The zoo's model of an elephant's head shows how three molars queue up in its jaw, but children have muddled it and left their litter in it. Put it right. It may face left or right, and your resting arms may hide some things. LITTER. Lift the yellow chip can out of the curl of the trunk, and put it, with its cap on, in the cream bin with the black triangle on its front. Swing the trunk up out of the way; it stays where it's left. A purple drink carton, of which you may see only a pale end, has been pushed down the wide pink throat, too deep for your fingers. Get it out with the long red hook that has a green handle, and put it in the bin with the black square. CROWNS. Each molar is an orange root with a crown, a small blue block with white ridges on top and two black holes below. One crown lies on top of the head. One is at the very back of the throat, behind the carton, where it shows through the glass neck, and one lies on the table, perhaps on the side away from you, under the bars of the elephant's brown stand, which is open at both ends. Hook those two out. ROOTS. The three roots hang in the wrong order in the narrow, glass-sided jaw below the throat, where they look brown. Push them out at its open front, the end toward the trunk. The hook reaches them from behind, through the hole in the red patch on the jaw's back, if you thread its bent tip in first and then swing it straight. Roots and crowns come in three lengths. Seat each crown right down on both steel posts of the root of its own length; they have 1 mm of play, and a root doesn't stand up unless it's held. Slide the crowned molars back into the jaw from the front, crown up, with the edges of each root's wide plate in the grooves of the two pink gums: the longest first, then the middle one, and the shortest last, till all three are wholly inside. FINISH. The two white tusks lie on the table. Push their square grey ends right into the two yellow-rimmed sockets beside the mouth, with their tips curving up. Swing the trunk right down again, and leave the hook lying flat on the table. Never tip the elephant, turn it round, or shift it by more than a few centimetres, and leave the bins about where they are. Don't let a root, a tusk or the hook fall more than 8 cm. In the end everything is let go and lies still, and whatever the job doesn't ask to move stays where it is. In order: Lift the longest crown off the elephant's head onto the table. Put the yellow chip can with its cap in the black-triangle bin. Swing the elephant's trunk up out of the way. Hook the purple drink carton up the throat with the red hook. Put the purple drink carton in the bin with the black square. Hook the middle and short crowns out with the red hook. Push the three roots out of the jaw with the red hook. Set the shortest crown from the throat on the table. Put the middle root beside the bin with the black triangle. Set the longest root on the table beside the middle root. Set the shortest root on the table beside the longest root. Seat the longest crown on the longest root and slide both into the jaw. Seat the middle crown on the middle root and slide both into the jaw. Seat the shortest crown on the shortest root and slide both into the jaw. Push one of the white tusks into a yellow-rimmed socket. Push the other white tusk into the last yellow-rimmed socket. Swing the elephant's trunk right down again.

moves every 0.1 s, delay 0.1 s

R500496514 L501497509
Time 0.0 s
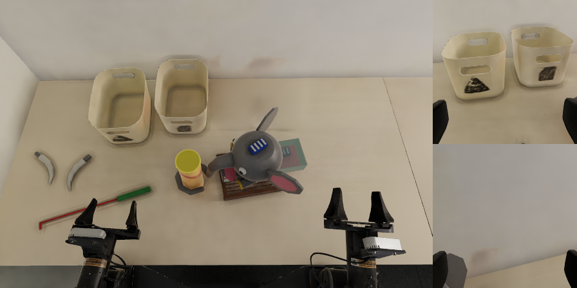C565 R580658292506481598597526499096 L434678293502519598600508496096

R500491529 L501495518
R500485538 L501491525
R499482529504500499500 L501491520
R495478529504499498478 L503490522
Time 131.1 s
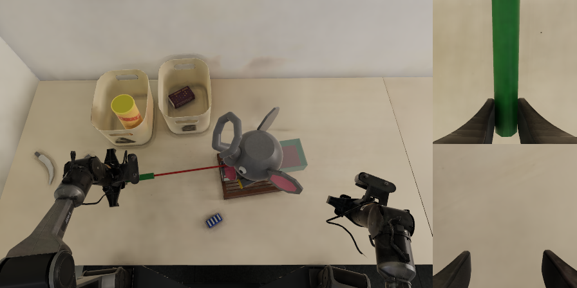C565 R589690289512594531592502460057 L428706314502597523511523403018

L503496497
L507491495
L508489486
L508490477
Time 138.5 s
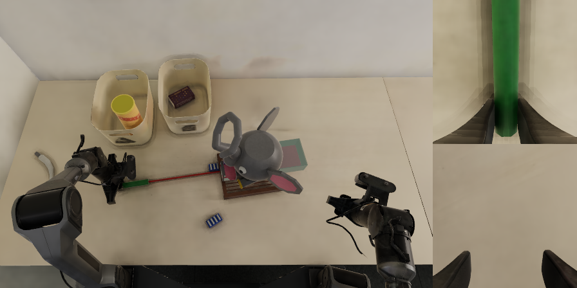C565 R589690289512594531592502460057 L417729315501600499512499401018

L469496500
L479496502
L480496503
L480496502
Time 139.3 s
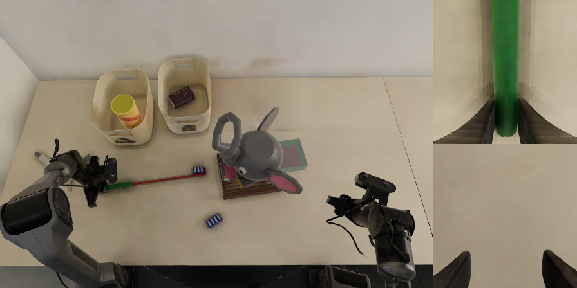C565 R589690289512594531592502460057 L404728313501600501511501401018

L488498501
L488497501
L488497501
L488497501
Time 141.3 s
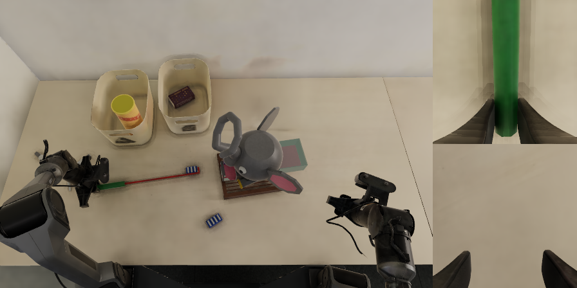C565 R589690289512594531592502460057 L400726313500600502513502401018

L500480521
L496488532
L496502530
L498515523
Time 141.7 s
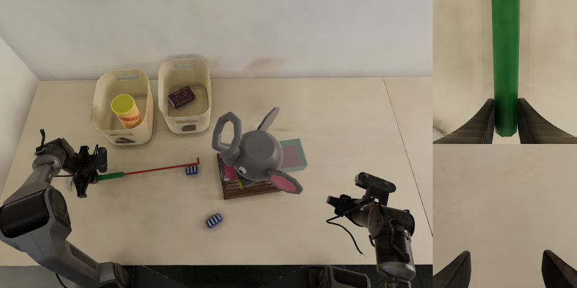C565 R589690289512594531592502460057 L399720320500600503513503401018

L500522510
L501523502
L501516496501500502490
L502510491
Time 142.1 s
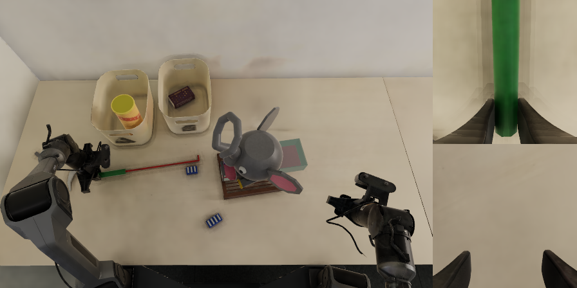C565 R589690289512594531592502460057 L399726323501600501513500401018

L503505483
L504501478499501501490
L503499475498502501490
L502499473498502501490
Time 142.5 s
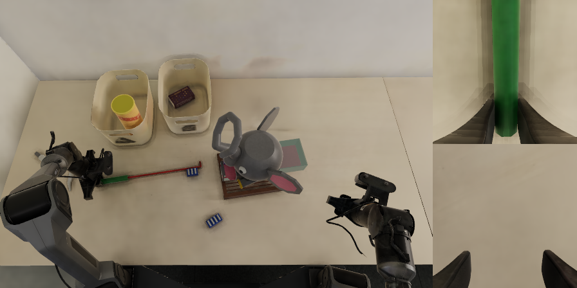C565 R589690289512594531592502460057 L401728317501600499513499401018

L502499471498502501490
L502499471498502501490
L502499473498503501490
L501499477499503502490
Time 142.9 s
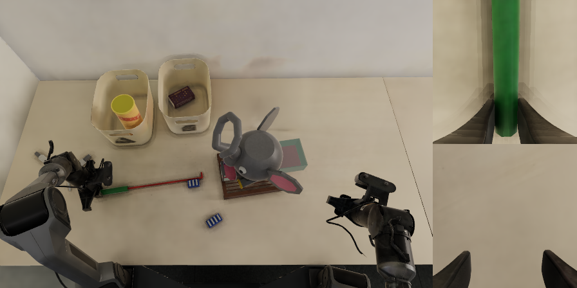C565 R589690289512594531592502460057 L402728308502600495512495401018

L501499481499502502490
L500499488
L500499490
L500499491500501501490
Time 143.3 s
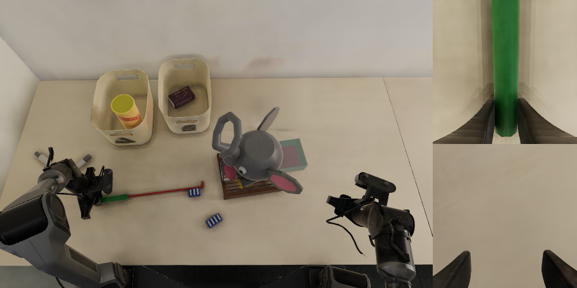C565 R589690289512594531592502460057 L403728302501600493511493401018

L500499490
L500500490
L500500489500502501490
L500500490
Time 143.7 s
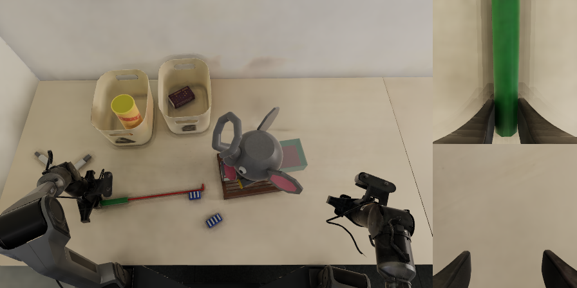C565 R589690289512594531592502460057 L403728299502600492511492401018

L499499493
L499499495
L499499497
hold
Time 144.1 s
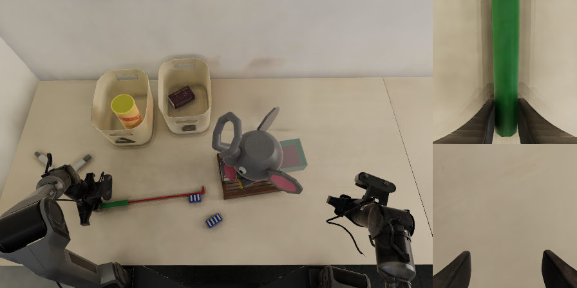C565 R589690289512594531592502460057 L403727297502600492511492401018

hold
hold
hold
hold
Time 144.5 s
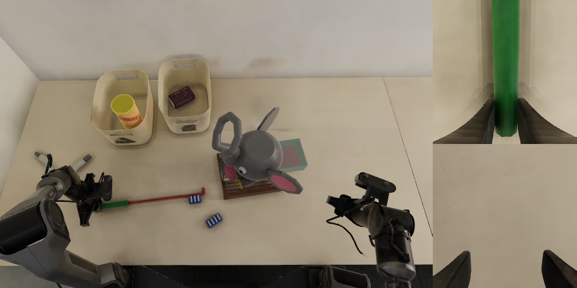C565 R589690289512594531592502460057 L403727297501600493510492401018

hold
hold
hold
L499490503499501500490
L498480506499502501490
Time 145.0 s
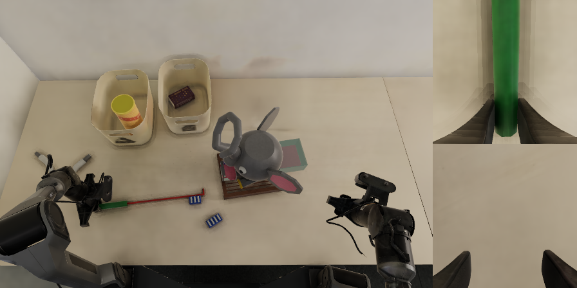C565 R589690289512594531592502460057 L403727297500600493510493401018

L510470498500504500490
L522464488501505499490
L535475482501506498490
L542488479501506497490
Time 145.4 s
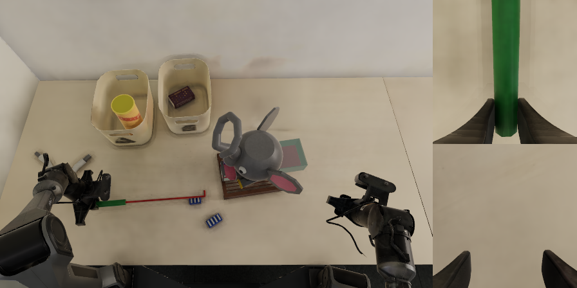C565 R589690289512594531592502460057 L405718296498600495505495400018

L545497480501505497490
L534499486501502498490
L534500491502499498490
L538500494503497499490
